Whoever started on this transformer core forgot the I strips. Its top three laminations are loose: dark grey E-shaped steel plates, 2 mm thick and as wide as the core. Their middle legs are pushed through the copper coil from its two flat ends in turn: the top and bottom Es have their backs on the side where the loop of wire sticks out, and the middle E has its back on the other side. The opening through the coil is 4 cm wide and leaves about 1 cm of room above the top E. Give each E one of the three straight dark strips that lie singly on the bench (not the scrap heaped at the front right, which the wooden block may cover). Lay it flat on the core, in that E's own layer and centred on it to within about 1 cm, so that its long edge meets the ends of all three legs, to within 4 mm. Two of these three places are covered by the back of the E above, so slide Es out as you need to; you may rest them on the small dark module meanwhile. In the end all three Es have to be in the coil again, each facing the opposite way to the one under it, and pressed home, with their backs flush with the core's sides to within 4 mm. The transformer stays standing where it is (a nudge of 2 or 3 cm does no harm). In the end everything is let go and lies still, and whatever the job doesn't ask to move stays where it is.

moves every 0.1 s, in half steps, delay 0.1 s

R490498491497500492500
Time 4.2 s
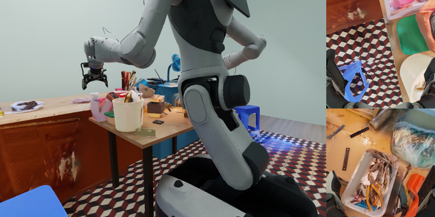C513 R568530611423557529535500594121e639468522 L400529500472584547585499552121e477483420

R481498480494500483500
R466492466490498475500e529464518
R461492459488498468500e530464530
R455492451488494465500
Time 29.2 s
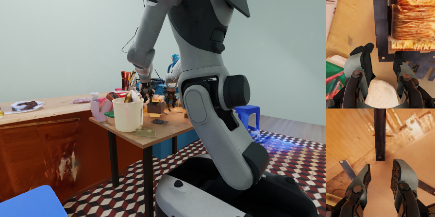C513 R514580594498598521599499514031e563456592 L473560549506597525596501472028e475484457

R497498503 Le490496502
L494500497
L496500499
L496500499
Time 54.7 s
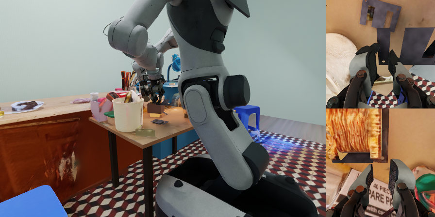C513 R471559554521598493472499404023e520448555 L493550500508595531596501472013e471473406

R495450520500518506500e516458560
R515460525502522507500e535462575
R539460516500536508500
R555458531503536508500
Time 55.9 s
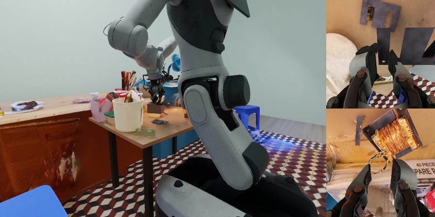C513 R492542566502600496422499438029e546428592 L493550500508595531596501472013e471473406

R552500523504524501500
R559502527506530503500e555496526
R543504515503558503500e552516520
R516500509501584501500
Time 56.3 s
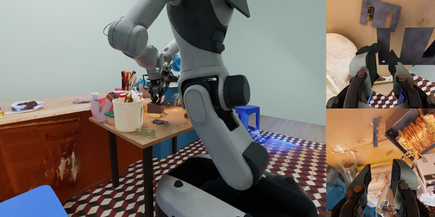C513 R503543571500600500409500458029e556429597 L493550500508595531596501472013e471473406

R501500499499594501500
R503502497497594500500
R503502500499592499500
R500500503500592500500
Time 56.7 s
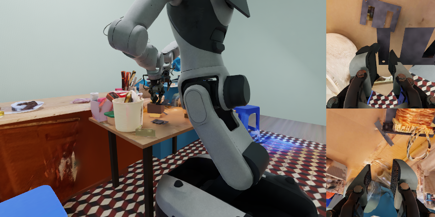C513 R504543570499600500403499525029e562435598 L493550500508595531596501472013e471473406

R501500501500594500500
R503500500499594499500
R501500499499592499500e530548497
R501502501500592500500e532552494
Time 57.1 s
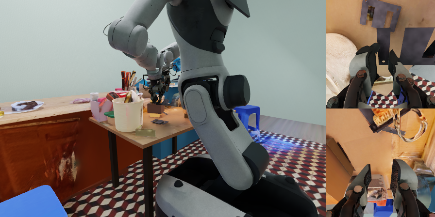C513 R503542571500600501443499582029e565439598 L493550500508595531596501472013e471473406

R504504496497594500500
R504502498497594500500
R500500500499592501500
R500502500499592501500
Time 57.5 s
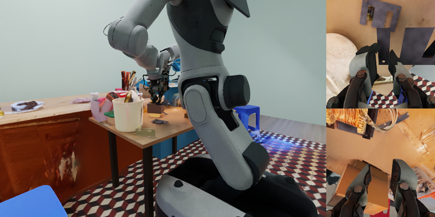C513 R503542571500600501509499600029e570448597 L493550500508595531596501472013e471473406

R507522507499564504500e535548486
R515540516502538507500e542548484
R527556521503536506500 L494504522499500501490
R524558524505536507500 L491510543494500503490
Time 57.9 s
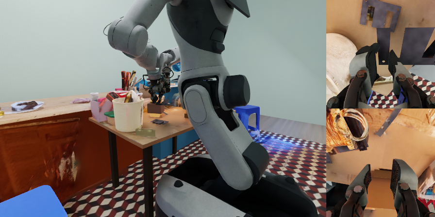C513 R504547573496600503550499586029e576456594 L492550501508595531596501472013e471474407

R522554523503534506500 L486512563490500502490
R521548519503530506500 L484514569490502502490
R515538516504524504500 L480510563492500503490
R513540515503524503500 L476514556492500503490
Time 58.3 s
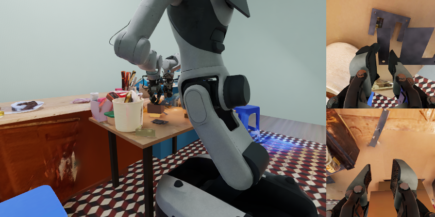C513 R506556577492599507567500574029e582463591 L490552511506597525596501472013e472480418

R508542515504526504500 L468516560489502503490
R508540512504524504500 L463516556489500503490
R502542510503524503500 L459514554492500503490e478498572
R498544511504526501500e523598397 L454516548492500503490e472490569
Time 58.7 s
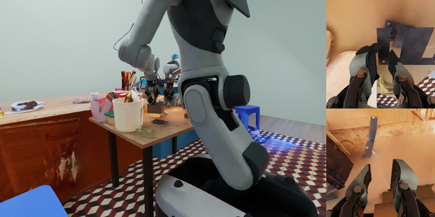C513 R508565582491599512580500561029e585471584 L483556523504598517596501472013e471484435

R496540507504526501500e518598387 L453514543490500505490
R504536493499524501500e514572410 L472508528494500503490
R509540484494520500500 L480506522496500502490
R494530497500514500500 L480508522
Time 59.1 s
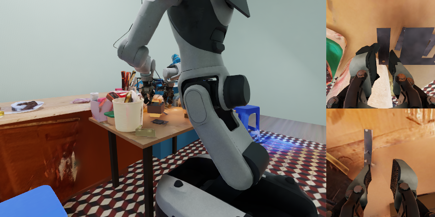C513 R507571584491598517587499550029e588483571 L475558529502599513596502472013e468482445

R490524505501512501500 L479506524496500502490e482486535
R492520500501510501500 L483504519e480484531
R493518502500508500500 L482502516
R494514500500506500500 L489504512497502500490
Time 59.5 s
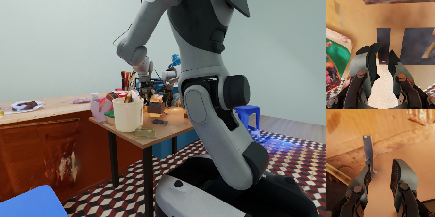C513 R506576585492598519591499542029e585487565 L471560533501599510596502472013e465480451

R494510503501506501500e493514475 L493504510
R496510502e494514471 L495502512
R497512494497506500500 L493502510e487488518
R497512497 L493502510497500500490e484486518
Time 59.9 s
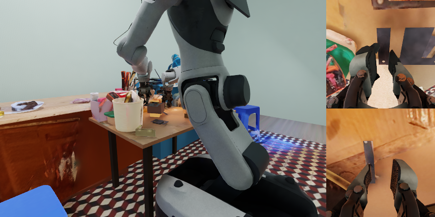C513 R505578586492598521592499539029e583488561 L469560535501600509596502472013e465479454

R496508502501504501500 L489502506
R497502503e498506485 L494502503
Re499506489
R500502494
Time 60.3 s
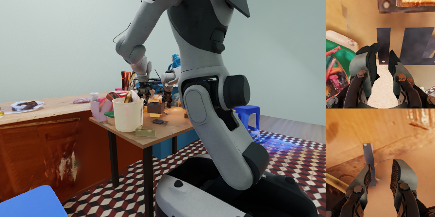C513 R505579586493597521593499537029e582489559 L468561536501600508596501472013e463478456

hold
hold
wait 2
R500504497497502500500
R503506494
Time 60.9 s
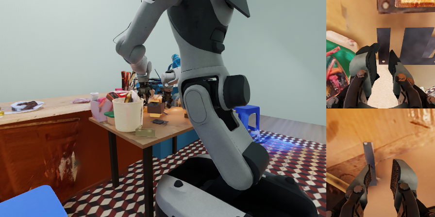C513 R505579586493597521593499537029e582490558 L468561537501600508596501472013e463478456

R504508493499504499500
R505510491
R504510493499504499500e496510472
R501510493e493512469
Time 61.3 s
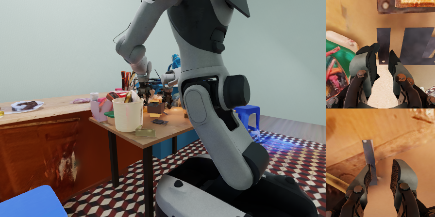C513 R505581585493598520594499535029e581490557 L468561537501600508596501472013e463478456

R498512487
R497512489
R497510494
R496510496500502500500
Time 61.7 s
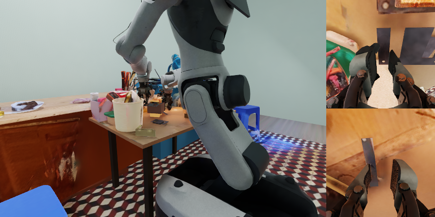C513 R505583583494598519594499534029e580492552 L468561537501600508596501472013e463478456

R494508497e486506474
R491506498e483506471
R489506488
R490506491
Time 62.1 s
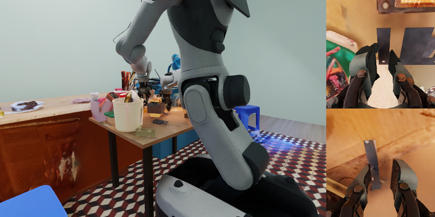C513 R504585582494598520594499533029e578493549 L468561537501600508596501472013e463478456

R490506496
R493502502
R496502502e489504479
R497502503e489504476
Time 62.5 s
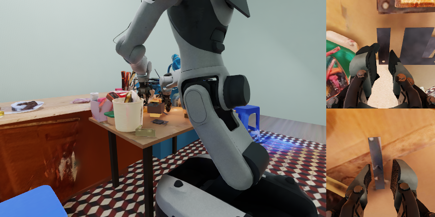C513 R502586582494598520594499534029e576493548 L468561537501600508596501472013e463478456

R498506493
R501506496
R501504501
R499504501
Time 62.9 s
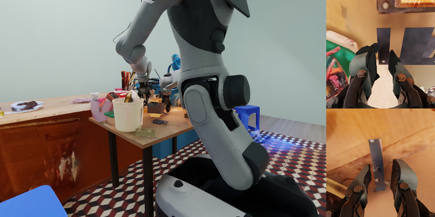C513 R502586581494598519594499533029e574493545 L468561537501600508596501472013e463478456

Re491502481
R499502501e490502478
R501506493
R501506496
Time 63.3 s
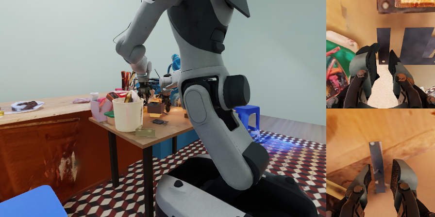C513 R502587582494598520594499533029e573494542 L468561537501600508596501472013e463478456

R501506499
R500500500
R500500500
hold
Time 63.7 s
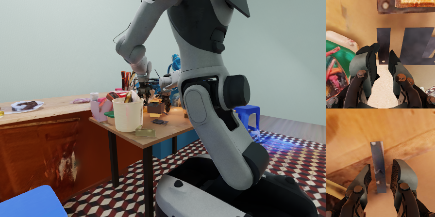C513 R501587582494598519594500533029e573494542 L468561537501600508596501472013e463478456

hold
R500500500500500500470
R500500500500500500470
R501500501500500500483
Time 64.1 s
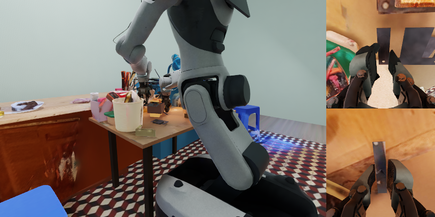C513 R501587582494598519594500533015e573494542 L468561537501600508596501472013e463478456

R501500501500500500487
R500500500500500500488
R500500500500500500488
R501500501
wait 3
R506500503 L502500504
R510498504 L503500508
R512498505 L505500513
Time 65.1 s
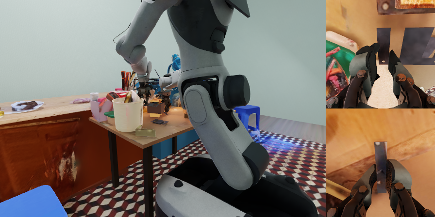C513 R502587582494598519594500533013e573494542 L468561537501600507596501472013e463478457

R513498506 L503500511
R513496506e506504484 L503500511
R512496508e505504480 L503500511e490488518
R508498500 L503500511e488486519
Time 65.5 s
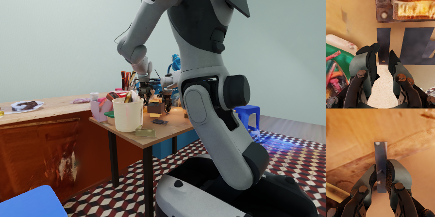C513 R505586584494598520594499534013e575494541 L470561539501600507596501472013e464477459

R507496501 L498500511
R510496504 L501500511
R513496509 L505500513499500501490
R513498509e505502486 L503500511
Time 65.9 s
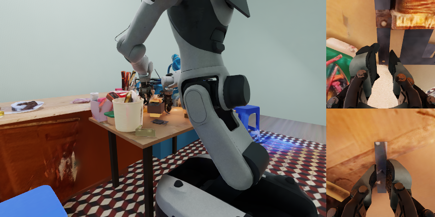C513 R506586583494598519594500533013e576494540 L470561542501600507596501471013e463476462

R510498507e500502482 L502500507
R504496498 L500500506e491490510
R504494498 L500500506e488488511
R509494505 L497500506
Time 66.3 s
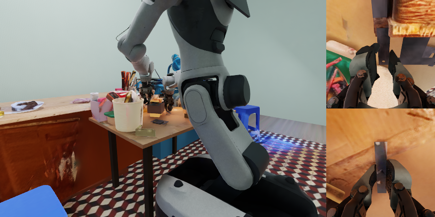C513 R508585584494598519594499533013e577495538 L471561543501600507596501472013e463475464

R512496508 L497500506
R513496509 L502500507
R512494508e503502484 L502500507
R510494507e500502482 L500500506
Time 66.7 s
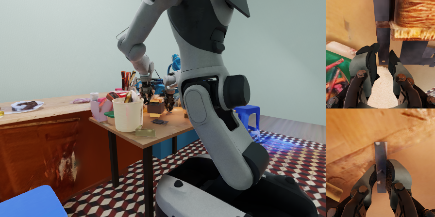C513 R510584586494598519594499533013e579495538 L471561544500600506596502471013e462474466

R506494500 L500500508
R506494500 L502500510504500498490e492490506
R507492504 L503500511e489490503
R510492507 L496500507504500501490
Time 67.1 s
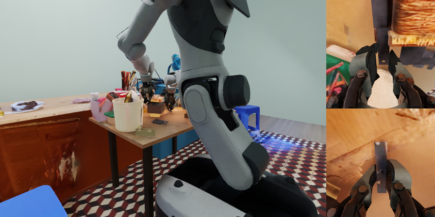C513 R511583586494598519594500533013e579495536 L472561546502600508596501471013e462473467

R512492508 L500500508
R512492508 L502502507504500498490
R512492508e504500487 L502502510
R512492508e502500486 L500502508504498498490
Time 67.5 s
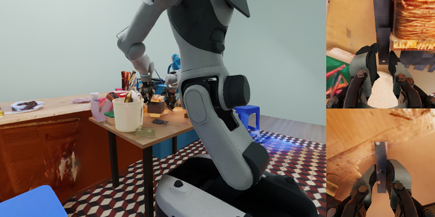C513 R513582586494598519594500533013e581495536 L472561548502599511596501471013e462473468

R506496500 L502500507
R504496501 L502500507
R507494504 L500502508503500500490
R504494504 L502502507
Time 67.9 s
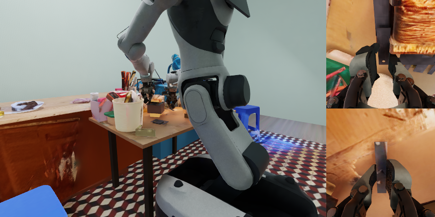C513 R514580587494598519594500533013e582495534 L473561549502599512596501472013e462473468

R504498504
hold
L500500500500500500516
L500500500500500500516
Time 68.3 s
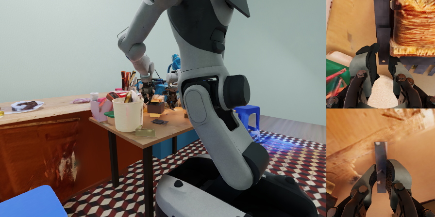C513 R515580587494598519594500533013e582495534 L473561550502599513596501471013e462473468

R502498504 L500500500500500500512
hold
hold
hold
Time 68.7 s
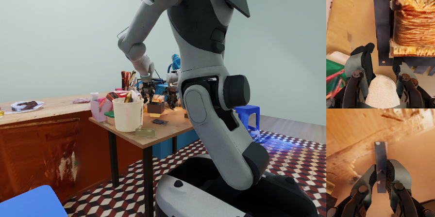C513 R515580588494598519594500533013e583495534 L473561550502599513596501471026e462473468

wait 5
R498484496499492499490 L499492499
R497468492496484499490 L498484496
R494462492497480500490 L494488468500500500534
R494464492499480499490 L488498438500498500534
R495466490497478497490 L486504423500498500521
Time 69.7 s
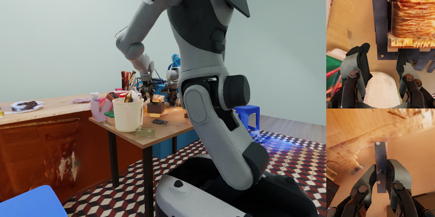C513 R514574586493598516590500543013e585495536 L473559546503599514596502471047e460473464

R495478493499486499490 L492502449500500500505
R494468495497482497490 L498522485
R491456486493470496490 L503542503
R487446491496466496490 L504532504
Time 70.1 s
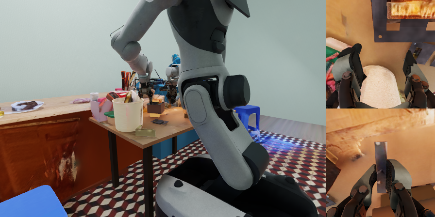C513 R514569583493599511585500553013e587495539 L471561539502599514596502472059e457474456

R488448489496466496490 L506512508
R487450488496466496490 L507500519
R488450489497468494490e529448650 L505498524
R497450500502464491490 L504498514
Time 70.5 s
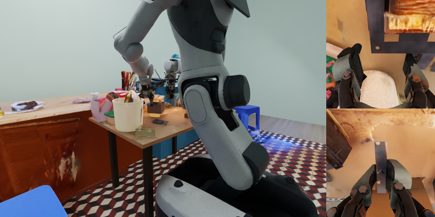C513 R511559579493600503569502572013e589493549 L472565541503599513596501472059e460475460

R502450510504462490490 L500500506
R496452502500466492490e487430604 L497482492
R494454503501470493490 L494464483
R495472509504460498490 L481446483503496500500
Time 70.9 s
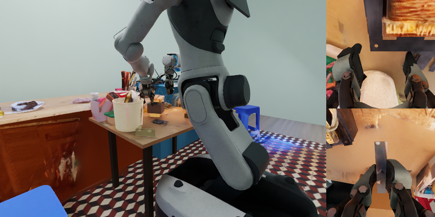C513 R511548576499600499547501588013e590479576 L473563541503599513596501471059e459474460

R496490507503448500490 L470438486507494498500
R501500501500446500490e495468533 L465432488510492498500
R499500501501470501490e493466531 L475458491506494500500
R502498510504470498490 L471462490506496500500
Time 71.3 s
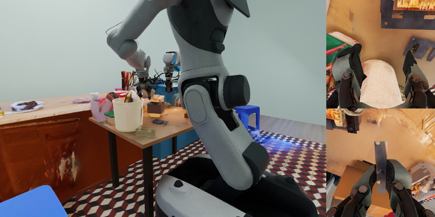C513 R510546575500600499517501599013e588473583 L469552539503598517597501475059e454472452

R499498504501456499490 L462452485507494498500e467472465
R499500501500450500490 L451442483508490500500e463466458
R500502503501468501490e494472522 L463458491507494501500
R500500503500468500490e491468525 L463466488508494500500
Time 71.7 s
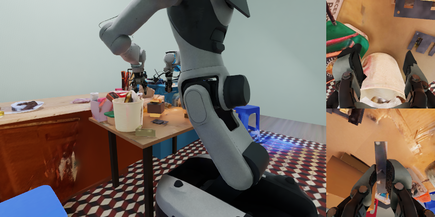C513 R510546576500600500486500599013e587468587 L461542536503597522598501480059e448467445

R500498506500454500490 L450464481510492498500
R497498506501450501490 L436460475510490498500
R500502503501468501490 L457472482507494498500
R499500501500466500490 L457478482507494501500
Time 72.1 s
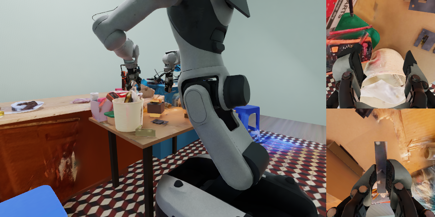C513 R511546576500600500458500591013e586464590 L453536533504596528599501484059e445463438

R500500500500454500490e490474518 L447476479508492500500
R499500501501452501490e488470519 L432474471511490499500
R500498506503466500490 L451480480508492500500
R499498504500466500490 L454484477506492500500
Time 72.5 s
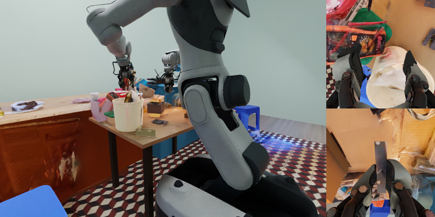C513 R511546576499600500431499573013e584460592 L441531529502594535600501490059e443459429

R497500500500454500490 L447480479508492500500
R499500501500452500490 L431478469510490501500
R500500500500468500490 L451484477506492500500
R501500501500454500490 L477494487
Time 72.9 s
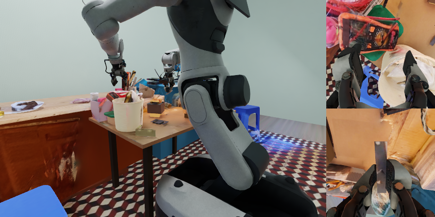C513 R511546577499600500412499548013e583458594 L431527525501591541600501495059e442455423

R500502500500426500490e487470515
R500500500500420500490e455416535
R502498504501420499490
R491490498503438494490
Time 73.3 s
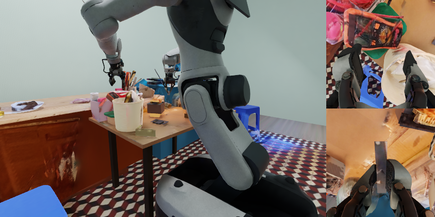C513 R511547575498600498400498507013e580451597 L429526524500591541600501497059e442454422

R482488478502458489490e409432502
R468488463501466490490e400444488
R464490456501466490490
R464490456502464489490
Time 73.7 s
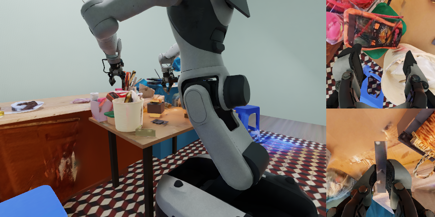C513 R507545570506600498405505470013e561436598 L429526524500591541600501497059e442454422

R466494451501464487490e399458457
R467496454502464489490
R464498456504464490490
R467502454502466489490e412474434
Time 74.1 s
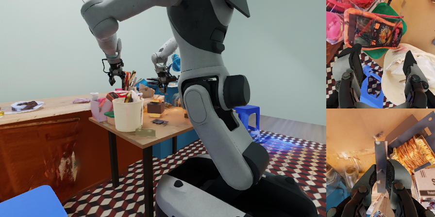C513 R501544560515599500416513447013e543430589 L429526524500591541600501497059e442454422

R467504454504464487490e413476424
R465506458507462490490
R465510455505464491490
R467514454505466488490e431494400
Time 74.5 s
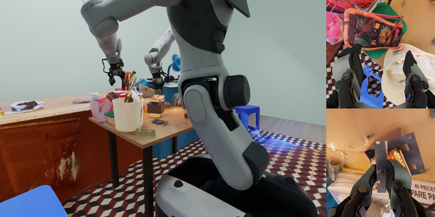C513 R495545552522597507433520429013e527427575 L429526524500591541600501497059e442454422

R467518454505466488490e437500391
R467520462508466491490
R473522467508470491490
R480520471504478493490
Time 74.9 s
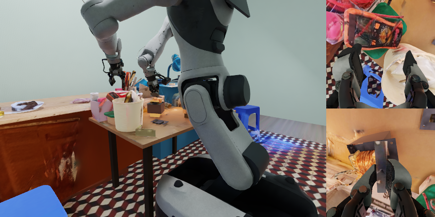C513 R489548544528595516453527416013e517428557 L429526524500591541600501497059e442454422

R483518477504484496490
R488518486504488496490
R492518485503488497490e499530480
R492514488503490497490e502528489
